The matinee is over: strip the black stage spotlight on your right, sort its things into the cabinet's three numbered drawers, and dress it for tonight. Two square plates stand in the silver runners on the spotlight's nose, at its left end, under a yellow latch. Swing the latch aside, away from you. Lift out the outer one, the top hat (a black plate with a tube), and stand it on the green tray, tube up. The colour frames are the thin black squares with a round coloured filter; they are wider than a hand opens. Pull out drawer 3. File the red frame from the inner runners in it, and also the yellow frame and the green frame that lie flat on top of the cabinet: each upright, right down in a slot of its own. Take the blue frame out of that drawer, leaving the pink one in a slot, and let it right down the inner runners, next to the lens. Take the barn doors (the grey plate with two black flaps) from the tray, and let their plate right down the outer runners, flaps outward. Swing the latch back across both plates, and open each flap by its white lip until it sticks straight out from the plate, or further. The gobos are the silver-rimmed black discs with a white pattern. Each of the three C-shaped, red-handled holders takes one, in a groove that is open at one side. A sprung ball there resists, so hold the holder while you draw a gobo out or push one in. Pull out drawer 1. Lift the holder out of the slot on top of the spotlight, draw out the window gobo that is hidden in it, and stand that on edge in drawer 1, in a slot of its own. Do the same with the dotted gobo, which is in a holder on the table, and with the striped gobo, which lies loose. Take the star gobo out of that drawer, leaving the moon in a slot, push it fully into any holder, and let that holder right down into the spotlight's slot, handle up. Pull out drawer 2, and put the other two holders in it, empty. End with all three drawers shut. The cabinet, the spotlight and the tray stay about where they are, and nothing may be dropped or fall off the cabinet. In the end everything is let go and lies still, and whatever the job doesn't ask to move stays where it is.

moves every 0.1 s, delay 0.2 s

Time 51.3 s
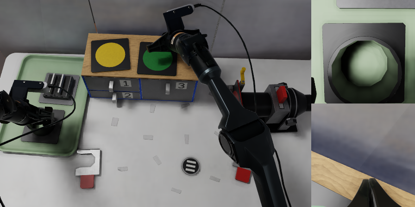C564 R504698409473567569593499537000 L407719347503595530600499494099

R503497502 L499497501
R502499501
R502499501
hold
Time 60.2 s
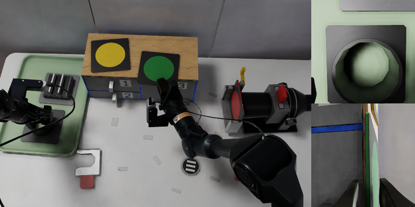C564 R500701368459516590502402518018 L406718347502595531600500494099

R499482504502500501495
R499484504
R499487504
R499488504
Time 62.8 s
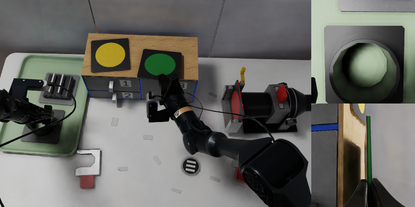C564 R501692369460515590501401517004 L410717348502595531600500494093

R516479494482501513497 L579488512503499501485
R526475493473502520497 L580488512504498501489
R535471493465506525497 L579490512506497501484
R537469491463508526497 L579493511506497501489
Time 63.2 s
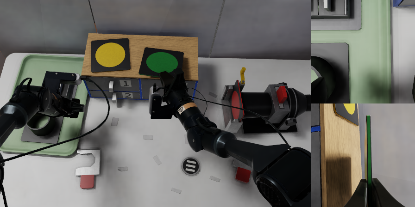C564 R505686367459524588513406532004 L436713352501594535600501493073

R535472490463513525497 L578494510508497500485
R535474490464518524497 L579493509510498500489
R533479489466524521497 L579492508512498500484
R533483489467528520497 L579492508513498500489
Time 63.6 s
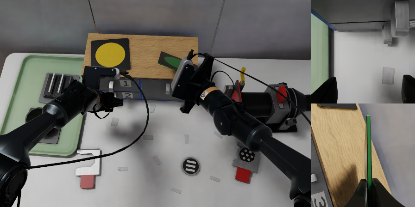C564 R517678364460548578543435562004 L462709356500590544600502495053

R535485489470533517497 L579493509515498499492
R534485488472535516497 L579494511517498498500
R533484488474539515497 L571498511517499498500
R533484488477540513497 L563500511516499498500
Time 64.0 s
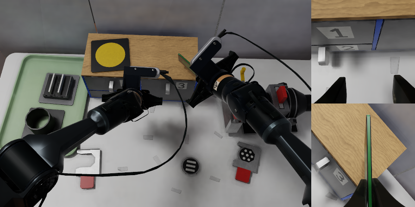C564 R527674361473568568574470560004 L489706360501581559600501497040

R534484486479544513497 L540505510511499499500
R534488485479546512497 L521508510506499500500
R528492487483539509497 L506514514503499501500
R521495489487531506497 L501518517
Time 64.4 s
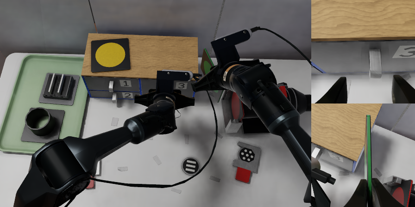C564 R538669357492582557597494522004 L506706363504572570600499496040

R513497494493517502497 L500517516
R507498497497509500497 L499515514
R504498500499503499497 L500509509
R502498501 L501505505
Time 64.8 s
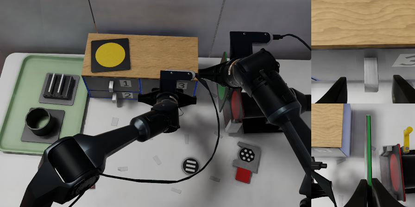C564 R542668354501587548600500497004 L507711367502571570600500497040

R502498501 L500502503
R502498501 L501502502
R502498501 L500502501
hold
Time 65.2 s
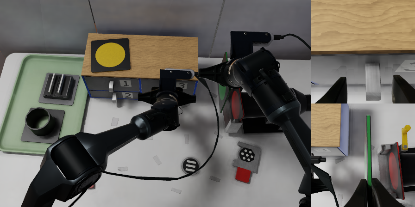C564 R543668354502588548600500497004 L507712368502571570600500497040

L500501500500500500460
L499501500500500500460
L499501500500500500474
L499501500500499500488
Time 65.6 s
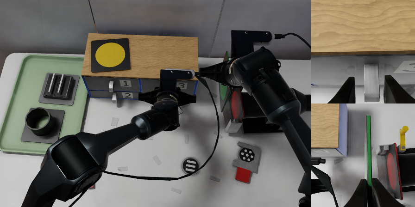C564 R543667354503588548600499496004 L507712368503571571600500496012

L498501500500499501488
L498501500500499501489
L498501490
L499502480
L497503467
L497503457
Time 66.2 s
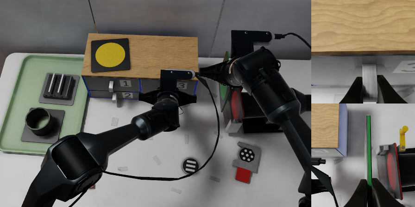C564 R543667354503588548600499496004 L507712367503570571600499497012

L497503452498500501490
L496503451
L496504451
L496504450
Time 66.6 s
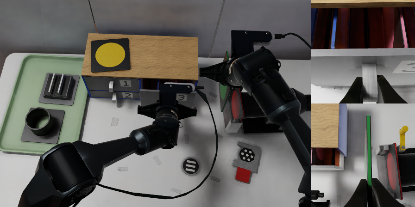C564 R543667354503588548600499496004 L507712355503570571600499497012

L496504451
L495504452
L496504462
L496504470
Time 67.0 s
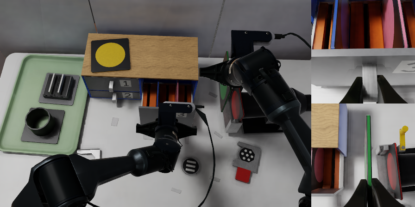C564 R543667354503588548600499496004 L506712341503570571600499497012

L496503482
L496503488
L496503491
L496503492
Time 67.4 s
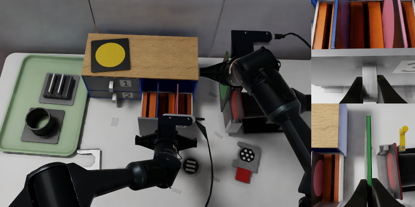C564 R543667354503588548600499496004 L506712335503570571600499497012

L496503492
L497503494
L497503495
L497502496
